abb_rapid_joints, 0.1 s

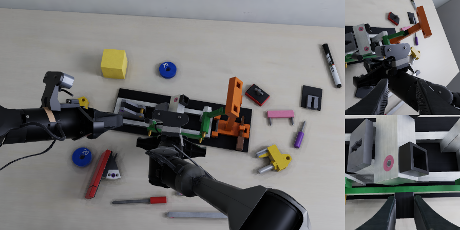R joints 58 121 -76 -46 43 95, 331 15 50, 57 -4 -82, -7 -100 0, 19. L joints 0 71 -53 -60 62 33, 275 134 279, 37 -76 -54, -34 -65 68, 31. Camera -1 -14 951, 40 4 -91, 10 -99 0
T_ROB_R: MoveAbsJ [58.2,120.6,-75.9,-46.1,42.7,94.5], vmax, fine, tool0;
T_ROB_R: g_MoveTo 19.3;
T_ROB_L: MoveAbsJ [0.3,71.4,-53.4,-60.3,62.0,33.4], vmax, fine, tool0;
T_ROB_L: g_MoveTo 31.4;

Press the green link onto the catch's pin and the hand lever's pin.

T_ROB_R: MoveAbsJ [58.4,120.7,-75.7,-45.6,42.9,94.1], vmax, fine, tool0;
T_ROB_R: g_MoveTo 34.3;
T_ROB_L: g_MoveTo 31.9;
